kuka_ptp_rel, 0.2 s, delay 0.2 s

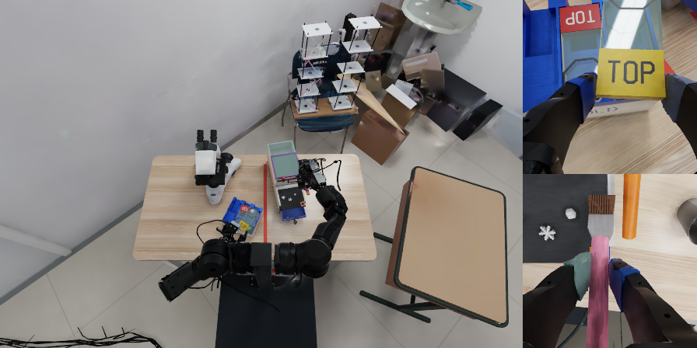R joints 70 30 -68 51 70 -11 -79, 380 -182 193, -1 0 -100, 17 -99 -1, 13. L joints 27 -51 30 114 -27 12 0, 199 107 145, 71 -46 -53, -53 -85 1, 46. Camera -167 -11 1354, 47 2 -88, 1 -100 -2

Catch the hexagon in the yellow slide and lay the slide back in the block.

R: PTP_REL {A1 0.03, A2 0.12, A3 0.17, A4 0.09, A5 0.13, A6 -0.35, A7 0.00}
R: GRIP(0.0)
L: PTP_REL {A1 1.19, A2 -0.43, A3 -3.14, A4 -3.58, A5 -2.97, A6 -1.64, A7 -2.20}
L: GRIP(0.4)
